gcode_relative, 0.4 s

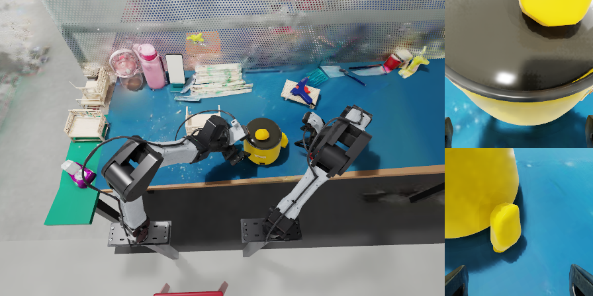R 342 -377 76, 33 66 -68, 89 -45 -1, 76. L 302 -138 94, 30 -76 -57, -93 -37 1, 98. Camera -161 -34 940, 47 -3 -88, -3 -100 2

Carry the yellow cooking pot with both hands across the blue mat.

T1 G91 G1 X2.8 Y20.7 Z-20.4 A4.3 B-2.3 C3.3 S52.5
T2 G91 G1 X-2.1 Y-9.1 Z-0.2
